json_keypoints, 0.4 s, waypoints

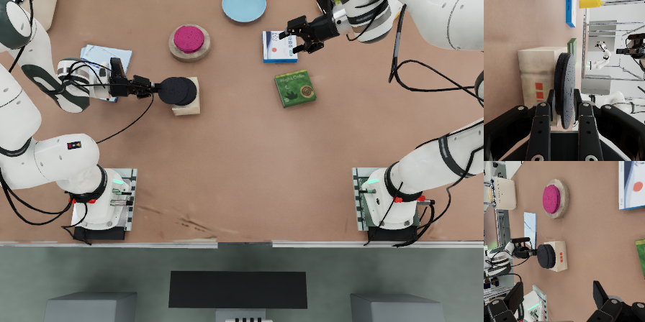R 434 -136 273, 3 79 -62, -3 -61 -79, 88. L 382 337 84, 8 -98 -21, 0 -21 98, 27. Camera -230 13 1121, 29 0 -96, 0 -100 0
{"right": {"points": [429.6, -230.6, 346.5, 435.3, -103.0, 315.1, 432.1, -169.2, 230.2]}, "left": {"points": [372.9, 454.1, 109.0, 382.0, 332.2, 107.2, 382.0, 341.9, 61.2]}}

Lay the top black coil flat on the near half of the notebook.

{"left": {"points": [365.5, 449.7, 109.6, 373.4, 327.8, 105.6, 372.4, 338.1, 60.1]}}
